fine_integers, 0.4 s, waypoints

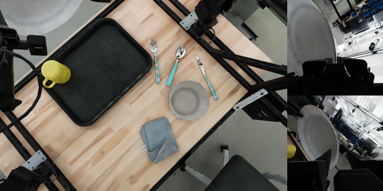R 249 -138 415, 88 45 -15, 45 -65 62, 37. L 262 76 395, 85 -51 -10, 49 72 48, 6. Camera -116 -11 701, 10 -7 -99, -68 -73 -1
24902,-13782,41501,19246,12499,19544,3689,26167,7594,39529,8378,14503,-269,565

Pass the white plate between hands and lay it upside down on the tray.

25618,-13394,41465,19218,12549,19573,3562,26168,7593,39527,8374,14502,-272,0
